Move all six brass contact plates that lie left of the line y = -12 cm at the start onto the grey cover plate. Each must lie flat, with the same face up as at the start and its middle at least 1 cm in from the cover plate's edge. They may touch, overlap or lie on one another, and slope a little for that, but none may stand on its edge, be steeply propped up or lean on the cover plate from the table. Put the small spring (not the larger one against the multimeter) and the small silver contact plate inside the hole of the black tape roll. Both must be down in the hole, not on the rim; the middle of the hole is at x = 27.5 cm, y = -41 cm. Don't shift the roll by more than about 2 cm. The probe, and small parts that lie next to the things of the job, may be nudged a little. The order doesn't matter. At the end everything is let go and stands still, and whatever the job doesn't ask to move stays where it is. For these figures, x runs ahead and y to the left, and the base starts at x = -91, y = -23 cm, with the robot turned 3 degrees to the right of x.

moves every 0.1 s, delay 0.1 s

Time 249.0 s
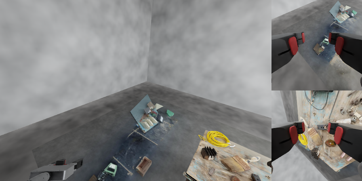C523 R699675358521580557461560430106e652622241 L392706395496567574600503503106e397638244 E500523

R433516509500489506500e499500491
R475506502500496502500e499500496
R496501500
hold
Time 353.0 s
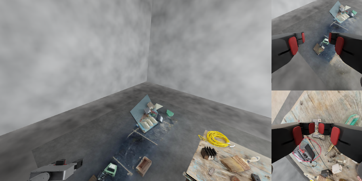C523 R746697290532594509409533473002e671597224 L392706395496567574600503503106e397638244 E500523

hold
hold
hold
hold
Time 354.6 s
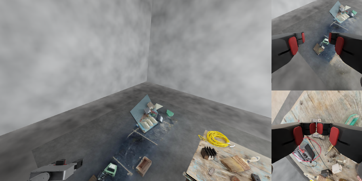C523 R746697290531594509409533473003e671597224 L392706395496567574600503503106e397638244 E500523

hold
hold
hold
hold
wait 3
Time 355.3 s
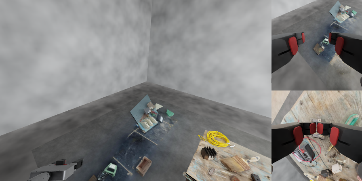C523 R746697290531594509409533473003e671596224 L392706395496567574600503503106e397638244 E500523

hold
hold
hold
hold
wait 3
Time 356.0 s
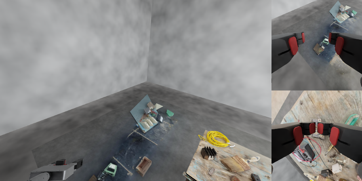C523 R746697290531594509409533473003e671596224 L392706395496567574600503503106e397638244 E500523

hold
hold
hold
hold
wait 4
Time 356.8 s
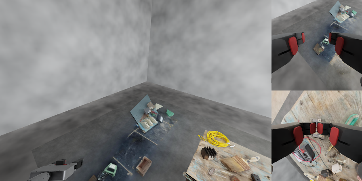C523 R746697290531594509409533473003e671596224 L392706395496567574600503503106e397638244 E500523

hold
hold
hold
hold
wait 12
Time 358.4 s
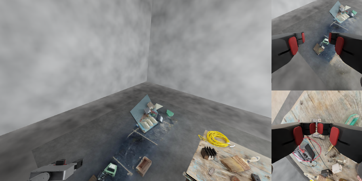C523 R746697290532594509409533473003e671596224 L392706395496567574600503503106e397638244 E500523

hold
hold
hold
hold
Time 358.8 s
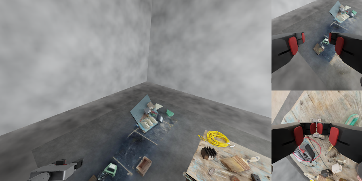C523 R746697290532594509409533473007e672596225 L392706395496567574600503503106e397638244 E500523

R498494499499500504540
R496489498498500508540
R497485501498500509540
R495486501498500509540
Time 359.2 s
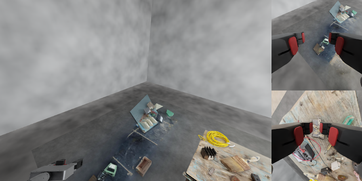C523 R746695290524597507407525472056e674593229 L392706395496567574600503503106e397638244 E500523

R497485502499500505538
R500486502500500501532
R500487500500500500507
R500487500
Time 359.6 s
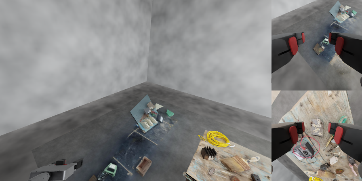C523 R745689290518598505406519472106e676589235 L392706395496567574600503503106e397638244 E500523

R498487500501500499500
R496487499501500498500
R495487497500500498500
R496487498500500498500
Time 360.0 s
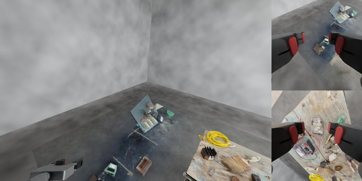C523 R743683290520598506407521472106e676588231 L392706395496567574600503503106e397638244 E500523

R495488498501500497500
R493489497501500496500e496508485
R492489496501500496500e495510487
R492489496501500497500
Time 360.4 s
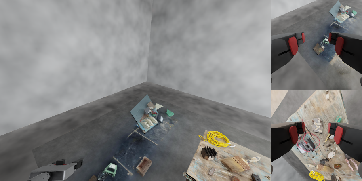C523 R741677289526596508408527472106e675589226 L392706395496567574600503503106e397638244 E500523

R493490496501500497500
R497495498
hold
hold
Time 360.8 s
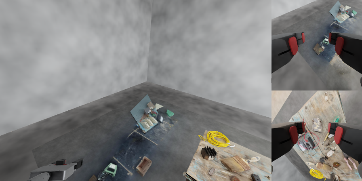C523 R739674288528595509409530472106e674591222 L392706395496567574600503503106e397638244 E500523

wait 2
R505503499502503498500
R510506499504506496500
R511507498504506495500
R510506498504505495500
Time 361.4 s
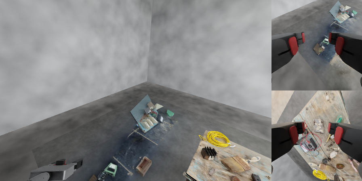C523 R742676288533594511408534479106e672594220 L392706395496567574600503503106e397638244 E500523

R510506497504505496500
R512507497505505495500
R512507498505506495500
R509506498504505496500
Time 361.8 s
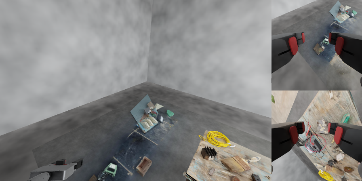C523 R747679287540590514410542488106e667601216 L392706395496567574600503503106e397638244 E500523

R510506499504505496500
R511507498504506495500
R512507498505506495500
R510506498504505496500
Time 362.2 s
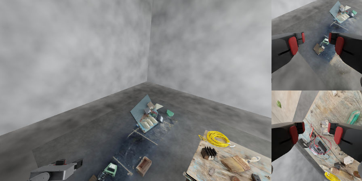C523 R751681286548586516413549499106e662606214 L392706395496567574600503503106e397638244 E500523

R510506498504505496500
R511506499505505495500
R511507498505506495500
R510506498504505496500e485516502
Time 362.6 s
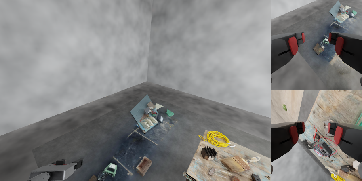C523 R756684285555582518416554509106e657612212 L392706395496567574600503503106e397638244 E500523

R506507500502502498500e491511504
R503508502
R501507502
R501505501
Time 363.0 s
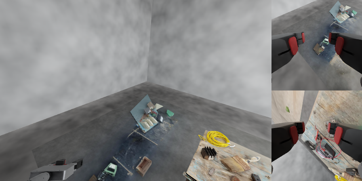C523 R759686285558579519418556514106e653616213 L392706395496567574600503503106e397638244 E500523

R498505501
R495505501
R497503504
R500501507
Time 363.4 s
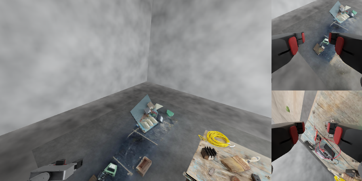C523 R758688286558579519419557513106e652617213 L392706395496567574600503503106e397638244 E500523

R501501508
R501500508
R502497503
R503495499
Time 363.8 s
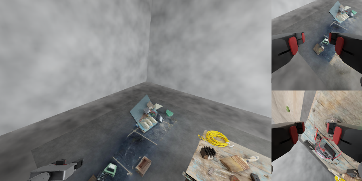C523 R758688289558579519419557513106e653617215 L392706395496567574600503503106e397638244 E500523

R503491499
R502488499
R495490500498499501500
R490491502497497502500
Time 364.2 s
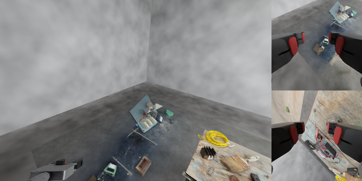C523 R759685288557580518418556513106e655615215 L392706395496567574600503503106e397638244 E500523

R488493501496496503500
R488493502496496503500
R488493502497496502500e505496505
R489492502497496502500e505497505
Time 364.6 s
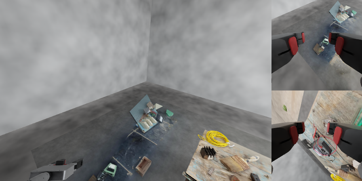C523 R753681289553583517415553504106e659612217 L392706395496567574600503503106e397638244 E500523

R488493501496497503500
R488492502496497503500
R488492502497496503500
R489493502497496503500
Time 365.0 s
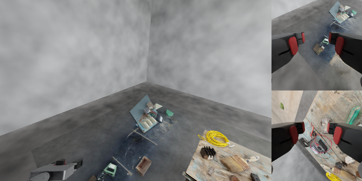C523 R748679290549586515413550498106e661610219 L392706395496567574600503503106e397638244 E500523

R489493502497496502500
R494496501498498501500
hold
hold
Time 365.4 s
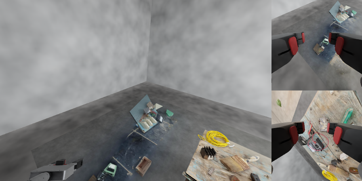C523 R745676291546587514412548493106e664607219 L392706395496567574600503503106e397638244 E500523

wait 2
B497496500
B494492500
B491488500
B490485500
B489484500
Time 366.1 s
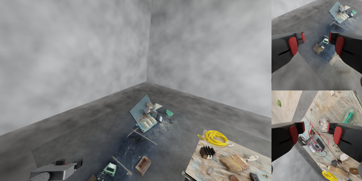C523 R748679299546587515412548492106e668610226 L393708397495567574600503505106e401641246 E500523

B489483500
B489483500
B490483500
B490483500
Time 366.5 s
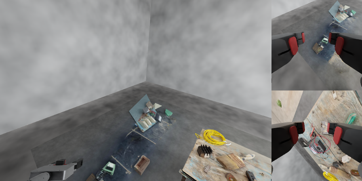C523 R742678291546587514412548493106e660608220 L388707395496567574600503503106e394640244 E500523

B490483500
B490483500
B489483500
B489483500
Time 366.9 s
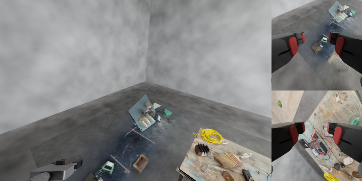C523 R742678286546587514412548494106e659609215 L389708392496567574600503502106e393640241 E500523

B489483500
B490483500
B490484500
B490484500
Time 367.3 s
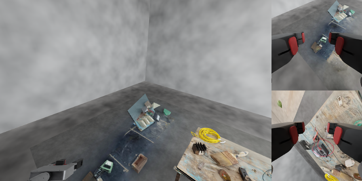C524 R746678289546587514412548493106e664609218 L393707394496567574600503502106e398640243 E500523

B490484500
B490483500
B490483500
B489483500
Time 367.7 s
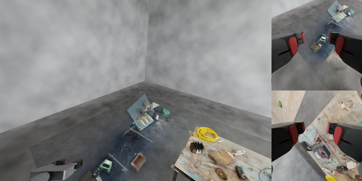C524 R744682286546587514412548493106e662613215 L390712389496567574600503503106e396644238 E500523

B489483500
B489483500
B489483500
B490483500
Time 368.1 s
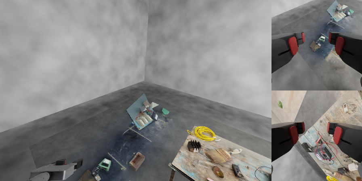C523 R745680291546587514412548493106e663610219 L391709394496567574600503503106e397642243 E500523

B490483500
B490483500
B490483500
B490483500
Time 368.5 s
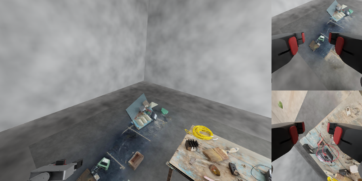C523 R747677293546587515412548492106e665608221 L392706393495567574600503504106e399639243 E500523

B489483500
B489483500
B489483500
B490483500
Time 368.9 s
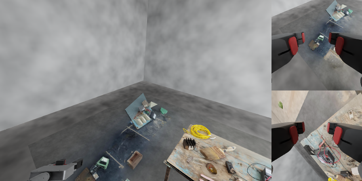C524 R745683289546587514412548493106e663613219 L392712395496567574600503502106e397645244 E500523

B490483500
B490483500
B490483500
B489483500
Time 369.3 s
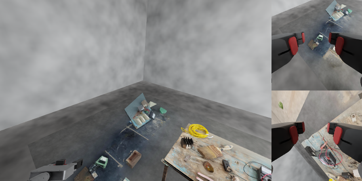C524 R744683284546587514412548494106e662614214 L392712390496567574600503502106e396645239 E500523

B489483500
B489483500
B489483500
B490483500
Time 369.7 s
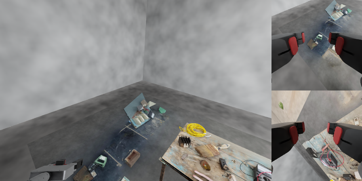C523 R744678290546587514412548493106e662609219 L391707395496567574600503503106e396640244 E500523

B490483500
B490483500
B490483500
B490483500
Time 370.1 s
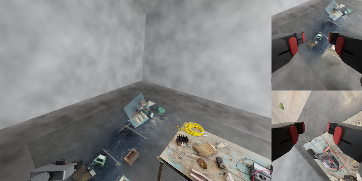C523 R744676291546587514412548493106e662607221 L391706397496567574600503502106e396638246 E500523

B490483500
B489484500
B489484500
B489484500
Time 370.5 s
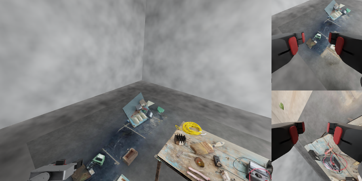C523 R745680291546587514412548493106e663611220 L392709396496567574600503503106e397642245 E500523

B490483500
B490483500
B490483500
B490483500
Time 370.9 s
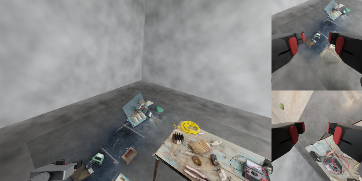C523 R746679291546587514412548493106e664610220 L393708395496567574600503503106e398641244 E500523

B489483500
B489483500
B489483500
B490483500
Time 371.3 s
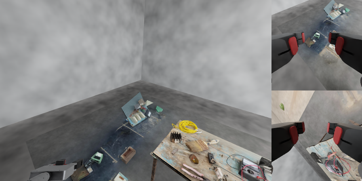C524 R745681290546587514412548494106e663612219 L392711396496567574600503502106e397643245 E500523

B490483500
B490483500
B490483500
B489483500
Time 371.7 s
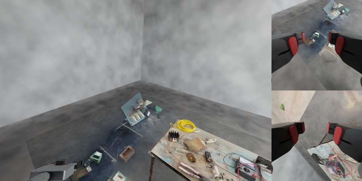C523 R744677287546587514412548494106e662608216 L391706392496567574600503502106e396639242 E500523

B489483500
B489483500
B490483500
B490483500
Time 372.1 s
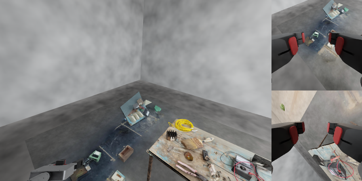C523 R745678290546587514412548493106e663609219 L391707394496567574600503503106e397640243 E500523

B490483500
B490483500
B489483500
B489483500
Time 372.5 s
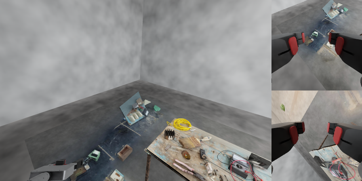C523 R744678291546587514412548493106e663609220 L391708396496567574600503503106e396640245 E500523

B489483500
B490483500
B490483500
B490483500
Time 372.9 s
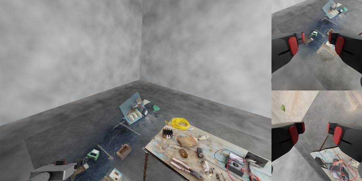C523 R744676289546587514412548494106e662607219 L392706397497567574600503502106e396638246 E500523

B490483500
B489483500
B489483500
B492488500
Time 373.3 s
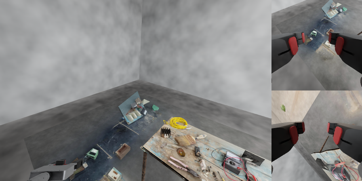C523 R745679293546587515412548492106e664610222 L391708395495567574600503503106e398641244 E500523

B495492500
B498495500
hold
hold
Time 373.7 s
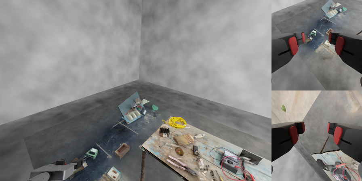C523 R744679292546587514412548493106e662610221 L391708396496567574600503503106e396641245 E500523

hold
R495499504
R490498507
R489498508500499500500
R489498508
R489498508
